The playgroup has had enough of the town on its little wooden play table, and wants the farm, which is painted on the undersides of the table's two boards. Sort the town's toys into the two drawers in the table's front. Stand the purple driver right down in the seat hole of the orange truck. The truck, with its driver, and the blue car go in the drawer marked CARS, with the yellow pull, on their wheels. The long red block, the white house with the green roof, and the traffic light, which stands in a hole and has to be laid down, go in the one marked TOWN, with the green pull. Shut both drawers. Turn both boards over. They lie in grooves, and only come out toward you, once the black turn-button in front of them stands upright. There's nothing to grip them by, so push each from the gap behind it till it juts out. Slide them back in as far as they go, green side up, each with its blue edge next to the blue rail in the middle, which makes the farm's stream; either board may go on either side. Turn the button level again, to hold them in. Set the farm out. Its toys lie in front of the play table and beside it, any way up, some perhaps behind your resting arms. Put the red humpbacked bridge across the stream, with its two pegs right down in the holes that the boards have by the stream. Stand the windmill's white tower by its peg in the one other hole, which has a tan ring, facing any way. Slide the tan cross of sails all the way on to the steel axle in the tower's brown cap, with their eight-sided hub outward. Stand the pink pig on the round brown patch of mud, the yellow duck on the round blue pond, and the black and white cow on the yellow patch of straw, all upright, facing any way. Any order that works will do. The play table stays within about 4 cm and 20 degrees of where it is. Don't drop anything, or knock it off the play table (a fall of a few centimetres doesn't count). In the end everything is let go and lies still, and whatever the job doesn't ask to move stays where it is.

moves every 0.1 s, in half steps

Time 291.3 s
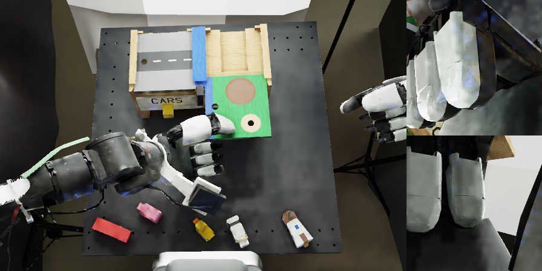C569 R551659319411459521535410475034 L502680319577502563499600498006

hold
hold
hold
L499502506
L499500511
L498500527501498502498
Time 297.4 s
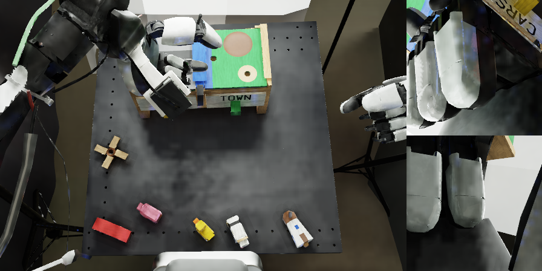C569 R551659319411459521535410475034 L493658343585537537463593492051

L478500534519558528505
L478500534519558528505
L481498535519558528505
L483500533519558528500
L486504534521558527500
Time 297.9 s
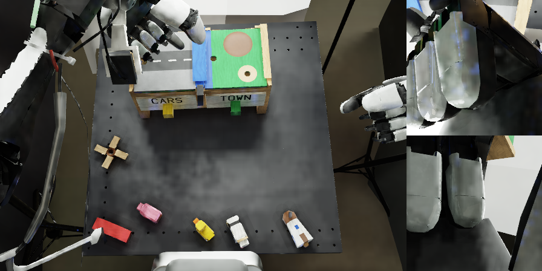C569 R551659319411459521535410475034 L485659350582557498447577534051

L486510534522560529500
L484514532522560529500
L485520529522560529500
L485526529522560529500
L482528529522560529500
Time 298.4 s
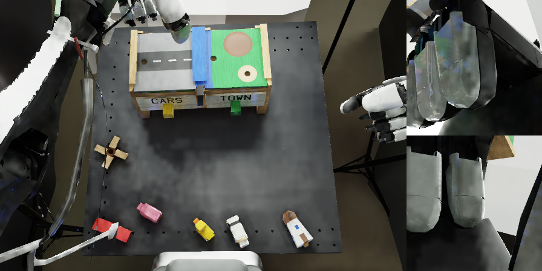C569 R551659319411459521535410475034 L478663358554580474459552575051

L480528530522560529500
L482526526519554525500
L486524521517548522500
L491518512511534514500
L496514505506522508500
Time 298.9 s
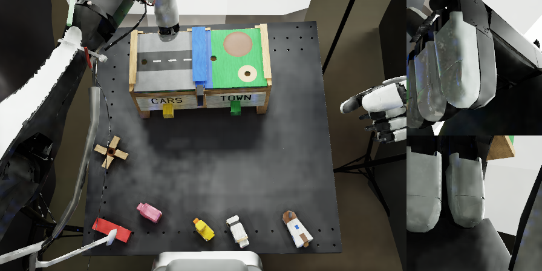C569 R551659319411459521535410475034 L474668364525592471485533593051

L496508501501510504500
L499506496
L504504495
L502504496
L504504495
L502504493
L502504496
hold
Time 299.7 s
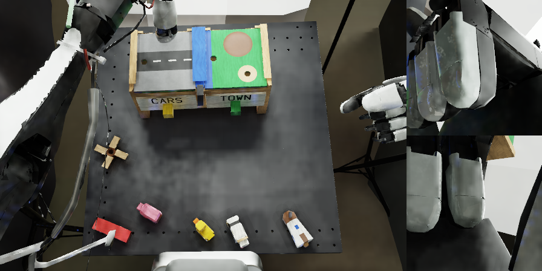C569 R551659319411459521535410475034 L474669364523593471488533594052

hold
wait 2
L499508498
L499516498
L500526493
L500532487
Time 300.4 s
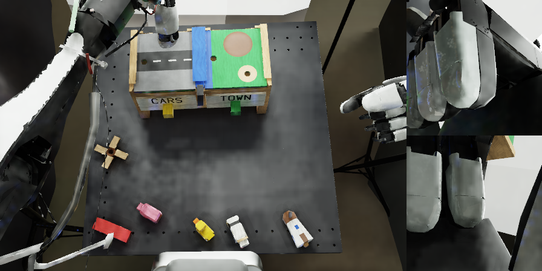C569 R551659319411459521535410475034 L474671364523592470488534593052

L497524477
L497514470
L497504460
L497500450
L496500442
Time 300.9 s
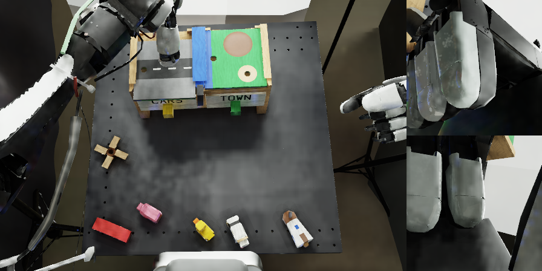C569 R551659319411459521535410475034 L475675355523593471487532594052

L498502438
L497502440
L496502442
L497500457
L497496470
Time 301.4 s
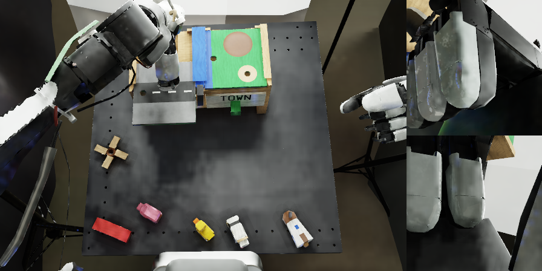C569 R551659319411459521535410475034 L475674344523593471488532594052

L497482490
L497466502
L500464510
L501468512
L504482505
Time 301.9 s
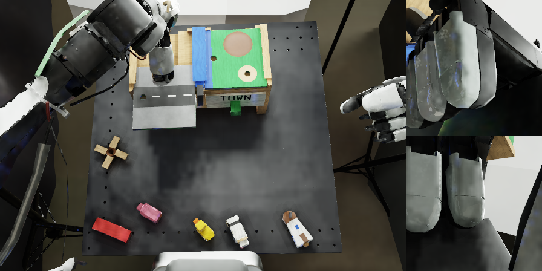C569 R551659319411459521535410475034 L473669344523593470487533593052

L504492502
hold
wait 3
L490494497496496495500
L478492494491492492500
L447482487483482485495
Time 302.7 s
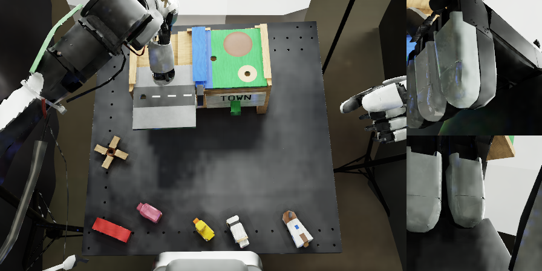C569 R551659319411459521535410475034 L473667342528590466487538592052

L418478485477474480495
L394474480468462472491
L385474478463456468493
L395484475459454466494
L411494472458452464500
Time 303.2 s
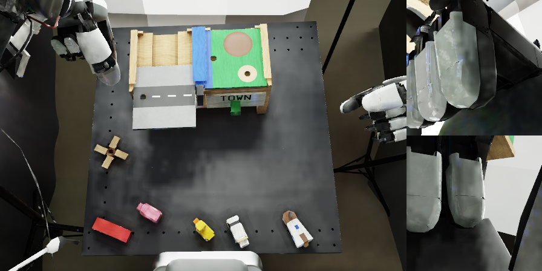C569 R551659319411459521535410475034 L452661337560567456477567570046

L433508468458450464500
L447516467459450463500
L463524468460454465500
L470530467460454468500
L488538469464458470500
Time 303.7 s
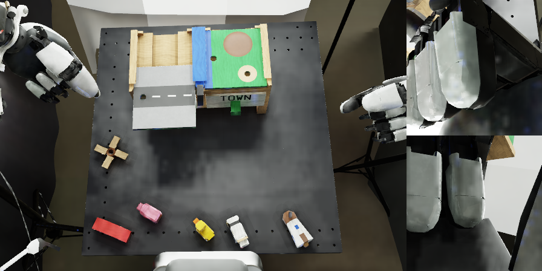C569 R551659319411459521535410475034 L446664329591528469483593533045

L503546468468462474500
L520556470471466479500
L534560469474470479500
L537556472479476483500
L536550475483480488500
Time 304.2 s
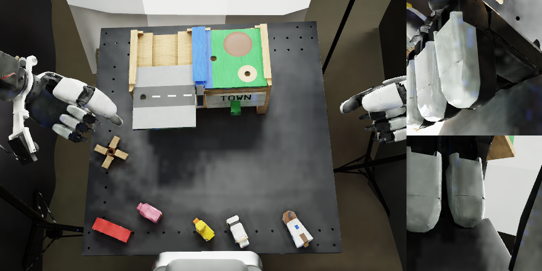C569 R551659319411459521535410475034 L453676323600504492497600508045

L527536482488486491500
L517526487491492494500
L508514494496496498500
L500506497
hold
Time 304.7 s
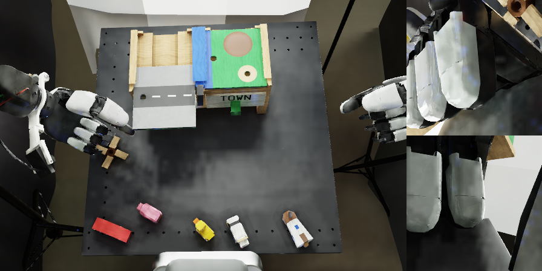C569 R551659319411459521535410475034 L457680321600500497500600503045

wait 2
L508502504
L517500509
L533500520
L546500528
L545500523
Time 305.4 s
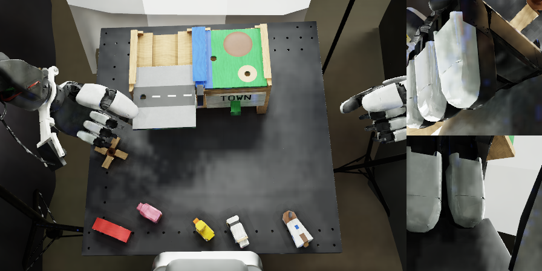C569 R551659319411459521535410475034 L462680325600500499500600503045

L535500516
L517500509500500500460
L506500505500500500460
L498502501500500500471
L498502501500500500490
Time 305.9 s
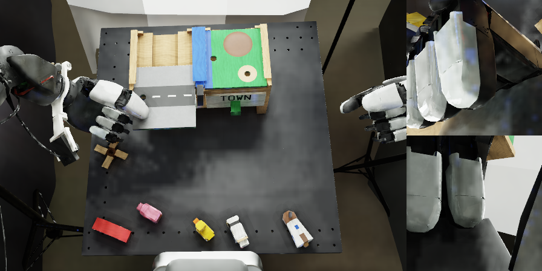C569 R551659319411459521535410475034 L466680326600499498501600502006

hold
hold
hold
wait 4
R497500502507500500500 L499500496
R494498502513498497500 L499500488
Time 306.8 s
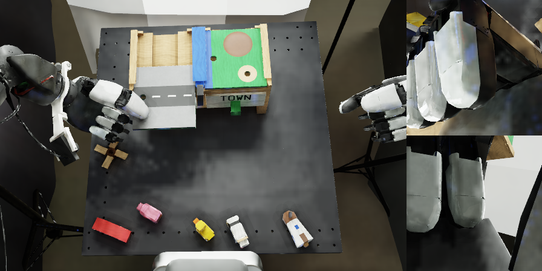C569 R550659319411459520535410473034 L466680326600499498501600503006

R486496501528494494500 L499500476
R483494501540492490500 L500500464
R478492504555492486500 L498500448
R474488505563490484500 L499498440
R471486505567490482500 L499494433497500500498
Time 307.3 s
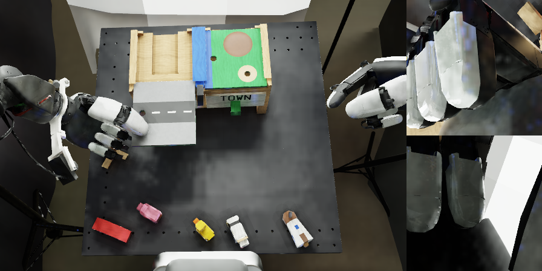C569 R544659320406468495529425440034 L466681317600500499500600503006

R470486503568490481500 L497490434
R471486502570490479500 L502478450492488493498
R471484502569490478500 L507466470489476489498
R470484500567492476500 L515450496483464481498
R470486500566492475500 L519442515478454474498
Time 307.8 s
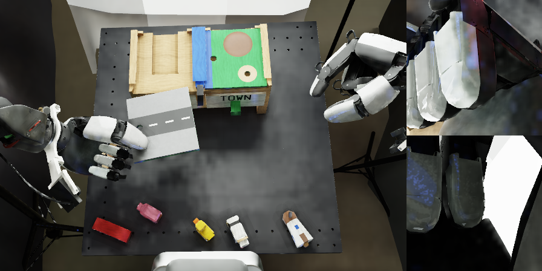C569 R537657321404499474525466409034 L468674311598492520510599492006

R466486498565492473500 L523434530475446471498
R464486500565494473500 L525432536473444471498
R456484498560502477505 L523438530477454473498
R448484497557510482505 L524442525482460476498
R442486497555510483505 L519460515488472484498
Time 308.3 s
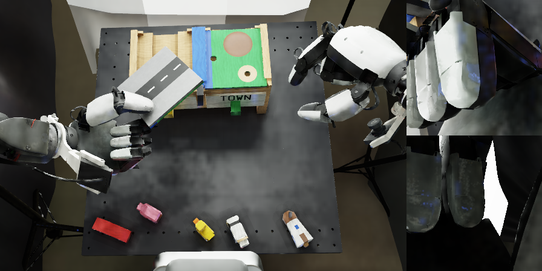C569 R527654322407534484522512403034 L472660321576482563537591481006

R437488493551510484505 L518468507493484488498
R441490495553506477505 L510484500496494495498
R444490495555502473505 L505492496
R444490493557498469505 L502496496
R446492491558496463505 L503498498
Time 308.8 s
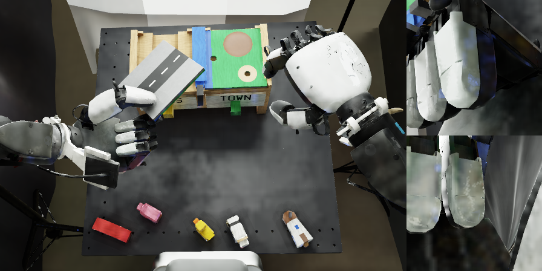C569 R517652323420558512526552419035 L473658322572481567541589481006

R443492491559496465505 L503498498
R440492493560496467505 L503498498
R436496491561500471505 L503498498
R433498491560502477505
R429500489557506486505
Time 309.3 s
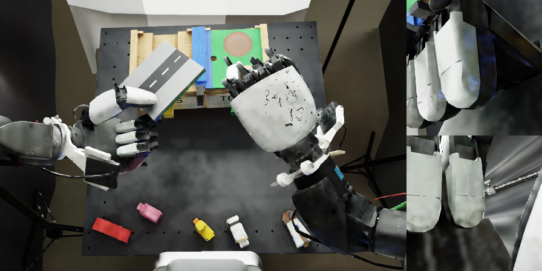C569 R507648324440563550544578455035 L473658322572481567541589481006

R427502490555508493505
R437506493546512500500
R442508494537512502500
R456508496525508503500
R469508496516504505500
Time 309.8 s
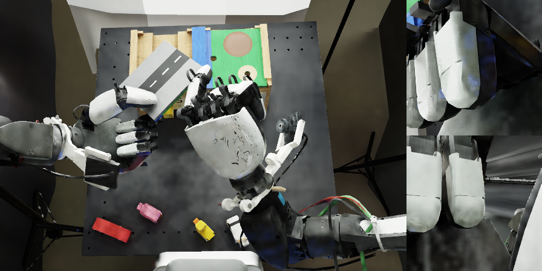C569 R496648323448542575543588480035 L473658321572481567541589481006

R482506496507502502500
R492504499
hold
hold
hold
R496506508
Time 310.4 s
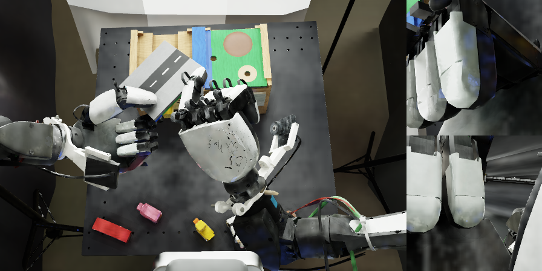C569 R494648323449540576542589482035 L473658321572481567541589481006

R491510514
R481518525498502501500
R473524533
R467524533
R467522530
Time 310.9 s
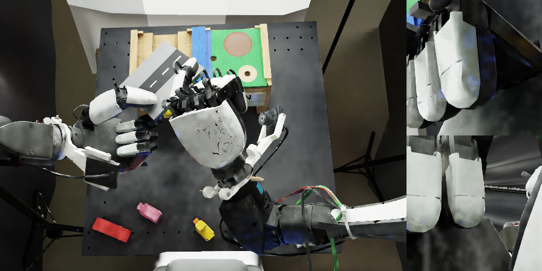C569 R490653330450540577541589480035 L473658321572481567541589481006

R474514522
R482510516
R490506507500500500462
R495502504500500500462
R497500500500498500477
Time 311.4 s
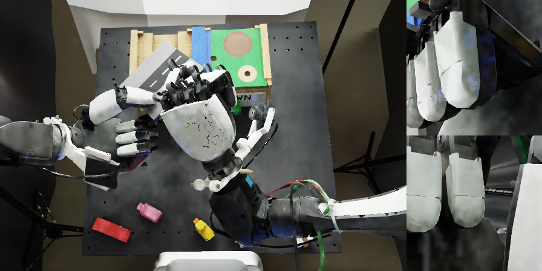C569 R488654332450540577541589480007 L473658321572481567541589481006

hold
hold
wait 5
L500500500500500500538
L500500500500500500538
L500500500500500500529
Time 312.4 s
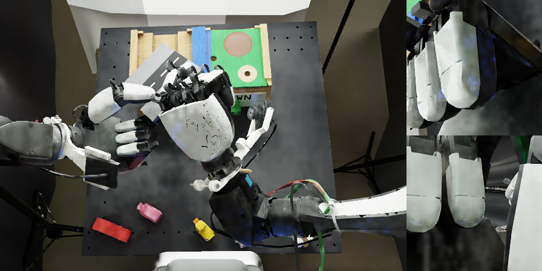C569 R487655332449541575542588480007 L473657322571481567541589482024

R503498500 L502502499500500500517
R503498500 L499502498500500500511
L500502500500500500508
L500502500500500500506
L500502500500500500505
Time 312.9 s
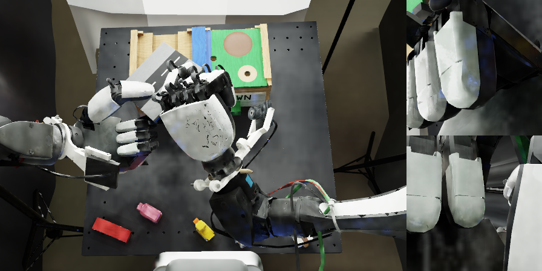C569 R487655332449541576542589480007 L474657322571480567542589482033

L498500501500500500505
L498500501500500500505
L492502493
L485504487
L467506480
L453508475501496502500
